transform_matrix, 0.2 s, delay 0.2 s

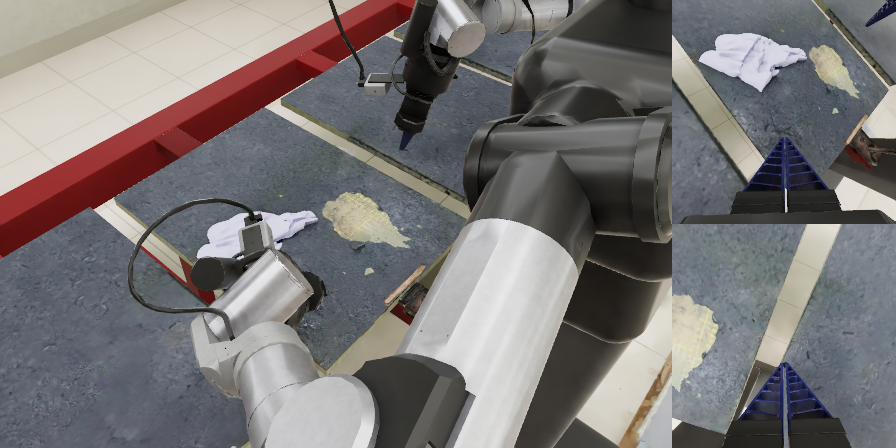R 389 -154 47, 24 10 -97, 40 -92 0, 6. L 292 262 51, 38 -54 -75, -59 -77 25, 4. Camera -90 595 745, 45 -52 -73, -75 -66 0
right matrix: 0.883 0.403 0.239 0.389 0.390 -0.915 0.102 -0.154 0.259 0.003 -0.966 0.047; gripper: 0.006
left matrix: 0.711 -0.590 0.383 0.292 -0.344 -0.767 -0.541 0.262 0.613 0.253 -0.748 0.051; gripper: 0.004

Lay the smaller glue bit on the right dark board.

right matrix: 0.882 0.402 0.244 0.384 0.389 -0.916 0.103 -0.203 0.265 0.004 -0.964 0.050; gripper: 0.000
left matrix: 0.571 -0.706 0.419 0.282 -0.446 -0.695 -0.564 0.202 0.689 0.135 -0.712 0.054; gripper: 0.003
